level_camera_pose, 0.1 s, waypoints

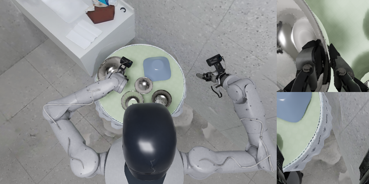R 368 908 441, -36 62 70, 89 0 45, 120. L -107 1036 460, 6 85 53, 88 21 -43, 4. Camera 1142, -1 95 32, 100 1 0
R592727360464562570589500545120 L473759365506585553588521457004

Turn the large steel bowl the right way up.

R592727360464562570589500546120 L476765366492582556579539453000
